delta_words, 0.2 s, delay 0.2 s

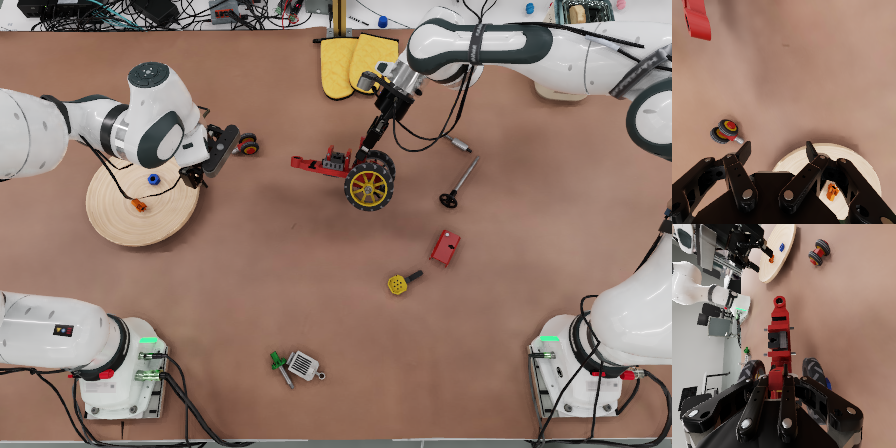R 52 887 519, -50 65 -57, 16 71 68, 17. L -317 922 494, 4 100 -1, -43 1 -90, 89. Camera 1045, -1 93 36, 100 1 0

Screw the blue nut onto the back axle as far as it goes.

R right 1 near 1 tipaway 0 close 17 L left 138 down 17 away 16 tipnear 1 ccw 50 tipright 1 close 1
